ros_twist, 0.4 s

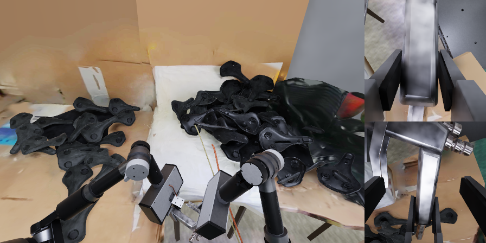R 380 -48 285, 10 33 -94, -94 33 2, 56. L 403 24 246, -14 -30 -94, -91 41 1, 23. Base. Camera 141 1 864, 78 1 -63, 1 -100 0

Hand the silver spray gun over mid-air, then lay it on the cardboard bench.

right_twist: {linear: {x: 0.018, y: -0.010, z: 0.018}, angular: {x: -0.01, y: -0.04, z: 0.01}}
right_gripper: {position: 0.056}
left_twist: {linear: {x: 0.001, y: 0.019, z: -0.026}, angular: {x: 0.05, y: 0.03, z: -0.05}}
left_gripper: {position: 0.000}
cmd_vel: {linear: {x: 0.000, y: 0.000}, angular: {z: 0.000}}
